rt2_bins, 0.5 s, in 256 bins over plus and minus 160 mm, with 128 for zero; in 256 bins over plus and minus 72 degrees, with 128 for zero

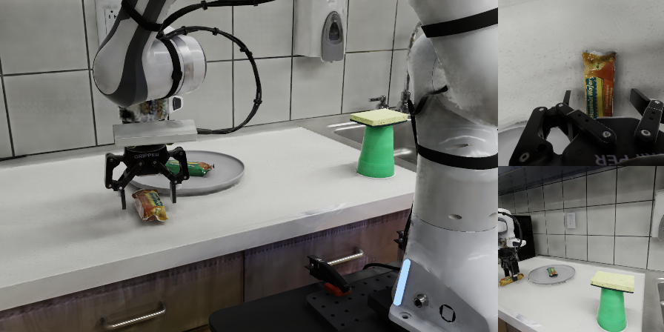R 435 303 15, 0 0 -100, 14 99 0, 88. Camera -455 546 402, 84 -43 -32, -45 -89 0

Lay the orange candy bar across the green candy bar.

0 128 128 128 128 128 128 0
